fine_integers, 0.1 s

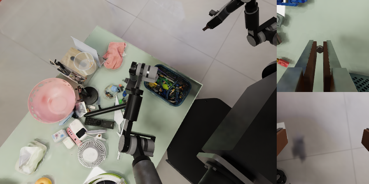R 407 -479 158, 28 1 -96, -2 -100 -2, 74. L 502 76 58, 0 0 -100, 36 -93 0, 6. Camera 268 311 1146, 18 -20 -96, -76 -66 0
40703,-47851,15823,-30959,365,-4409,7400,50198,7562,5769,-30844,-5762,68,601

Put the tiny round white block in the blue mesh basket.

40703,-47851,15823,-30959,365,-4409,7400,50223,7573,7146,-30874,-5651,64,0
